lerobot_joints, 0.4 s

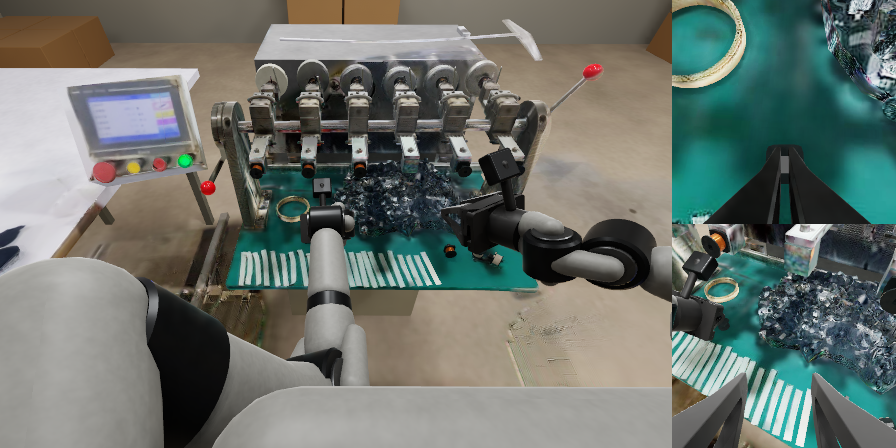R joints 6 83 -11 -149 66 15 19, 478 -147 240, 80 41 -44, 45 -89 0, 39. L joints 6 -26 0 -91 -26 50 1, 628 90 37, 67 5 -75, 7 -100 0, 5. Torso joints 629. Base. Camera 63 58 629, 70 0 -71, 0 -100 0
{"right_j1.pos": 6.0, "right_j2.pos": 82.9, "right_j3.pos": -10.6, "right_j4.pos": -149.4, "right_j5.pos": 65.8, "right_j6.pos": 14.7, "right_j7.pos": 19.4, "right_grip.pos": 44, "left_j1.pos": 5.9, "left_j2.pos": -26.0, "left_j3.pos": 0.0, "left_j4.pos": -90.5, "left_j5.pos": -25.7, "left_j6.pos": 50.3, "left_j7.pos": 1.5, "left_grip.pos": 5, "t1.pos": 629.2, "forward.pos": 0.0, "left.pos": 0.0, "turn_left.pos": 0.0}

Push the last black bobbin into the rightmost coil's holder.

{"right_j1.pos": 6.1, "right_j2.pos": 82.8, "right_j3.pos": -10.6, "right_j4.pos": -149.4, "right_j5.pos": 64.0, "right_j6.pos": 13.3, "right_j7.pos": 17.4, "right_grip.pos": 51, "left_j1.pos": 6.4, "left_j2.pos": -25.9, "left_j3.pos": -1.3, "left_j4.pos": -92.7, "left_j5.pos": -25.7, "left_j6.pos": 52.9, "left_j7.pos": 1.5, "left_grip.pos": 0, "t1.pos": 629.2, "forward.pos": 0.0, "left.pos": 0.0, "turn_left.pos": 0.0}
